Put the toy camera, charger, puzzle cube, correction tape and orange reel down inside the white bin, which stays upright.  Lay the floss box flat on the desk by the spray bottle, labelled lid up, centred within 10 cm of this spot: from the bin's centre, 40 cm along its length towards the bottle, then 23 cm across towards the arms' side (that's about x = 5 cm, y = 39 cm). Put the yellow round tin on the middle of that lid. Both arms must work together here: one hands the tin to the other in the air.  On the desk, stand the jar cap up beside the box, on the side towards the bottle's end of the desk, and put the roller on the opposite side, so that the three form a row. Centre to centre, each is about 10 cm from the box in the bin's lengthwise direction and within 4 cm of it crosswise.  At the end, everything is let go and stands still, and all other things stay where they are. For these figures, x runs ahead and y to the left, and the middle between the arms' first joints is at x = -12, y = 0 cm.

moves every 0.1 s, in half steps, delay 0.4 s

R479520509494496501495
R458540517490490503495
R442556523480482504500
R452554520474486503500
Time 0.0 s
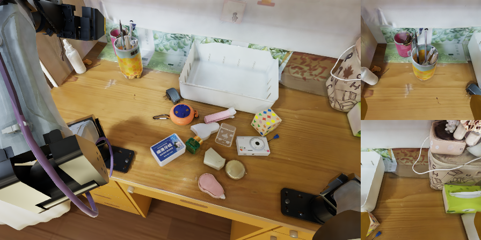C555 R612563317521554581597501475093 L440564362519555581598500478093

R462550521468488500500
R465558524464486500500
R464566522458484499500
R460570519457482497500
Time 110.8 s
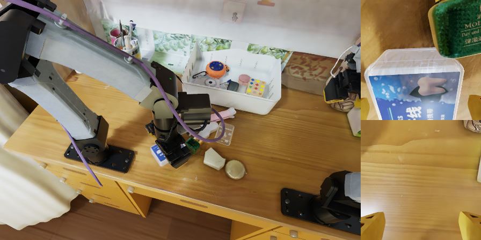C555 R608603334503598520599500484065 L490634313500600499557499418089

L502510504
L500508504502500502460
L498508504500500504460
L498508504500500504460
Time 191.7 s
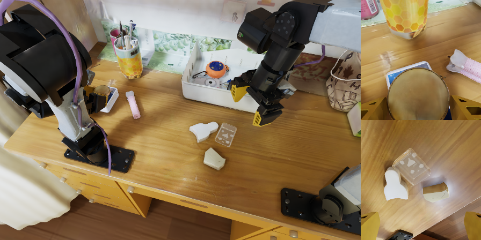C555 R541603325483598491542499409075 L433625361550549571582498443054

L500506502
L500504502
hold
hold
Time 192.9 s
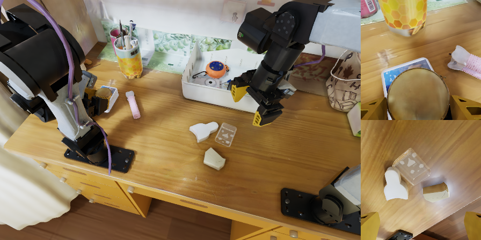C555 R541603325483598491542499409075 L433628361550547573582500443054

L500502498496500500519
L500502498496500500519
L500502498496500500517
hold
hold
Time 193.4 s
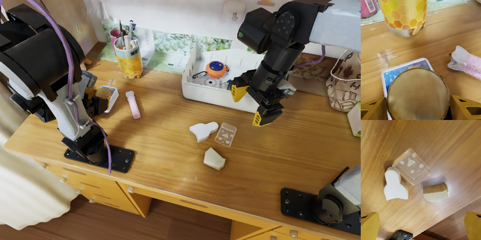C555 R541603325483598491542499409075 L434628361550547573582500443054

hold
L500474500
L500450500
L500414500
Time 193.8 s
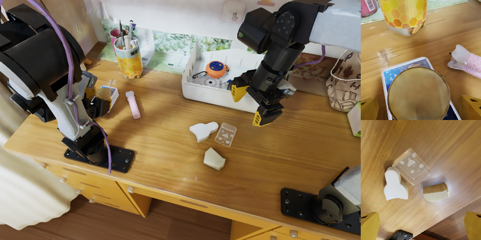C555 R541603325483598491542499409075 L433628361550548572582500443072

L498386502
L504382498497500492500
L513388492495500489500
L519410490492500485500
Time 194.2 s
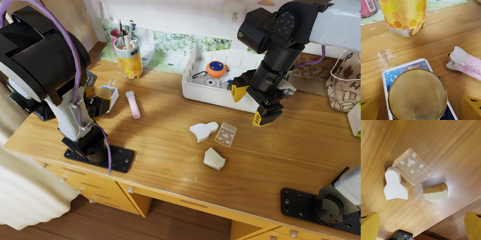C555 R541603325483598491542499409075 L433625361549549573583501444072

L519424490494500487500
L515450492495500489500
L513466492497500492500
L509478495
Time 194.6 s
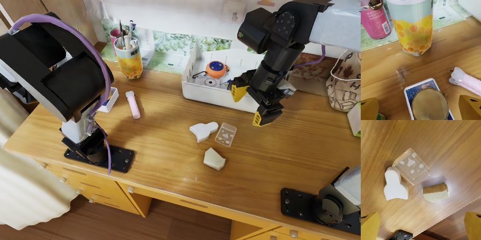C555 R541603325483598491542499409075 L431609362547549573582505444072

L506480497
L504480500
L502480500
L502480500
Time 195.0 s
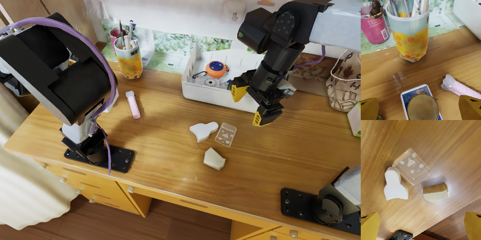C555 R541603325483598491542499409075 L433603361549549572583500444072

L502480502
L502480502
L502480502
L500480502
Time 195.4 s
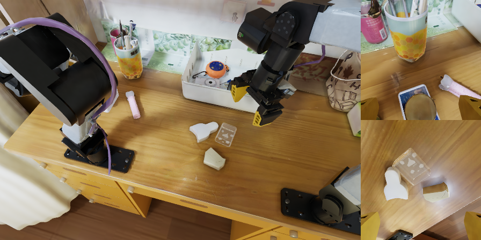C555 R541603325483598491542499409075 L433603361550549572583498444072

L500480502
L500480502
L500480502
L500480502
L500484500
L502488500
L502494500
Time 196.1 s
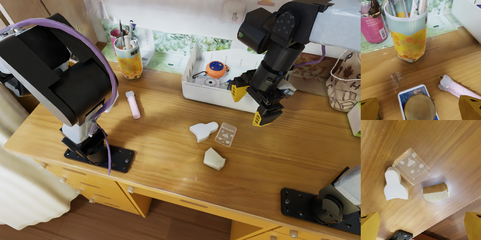C555 R541603325483598491542499409075 L433603361550549572583498444072

L502496500
L500496500
L500496502
L500496502
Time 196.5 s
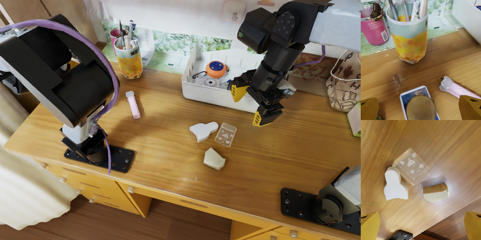C555 R541603325483598491542499409075 L433601361549549572583499444072

L500496502
L500496502
L500496502
L500496502
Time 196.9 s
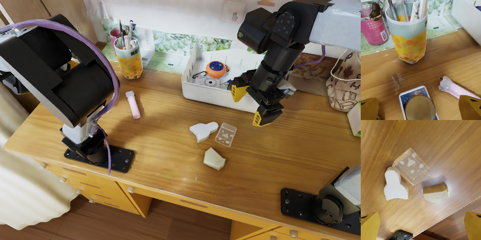C555 R541603325483598491542499409075 L433601361550549572583499444072

L500496502
L500496502
L500496502
hold
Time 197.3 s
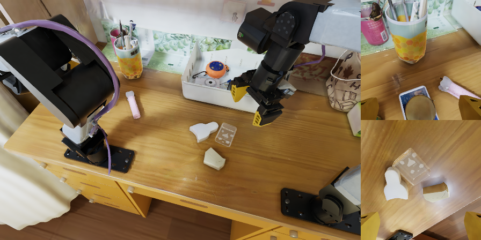C555 R541603325483598491542499409075 L433601361550549572583499444072

hold
hold
hold
hold
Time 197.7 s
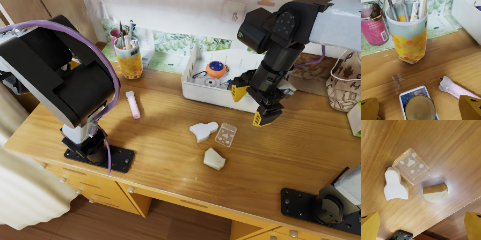C555 R541603325483598491542499409075 L433601361549549572583499444072

done
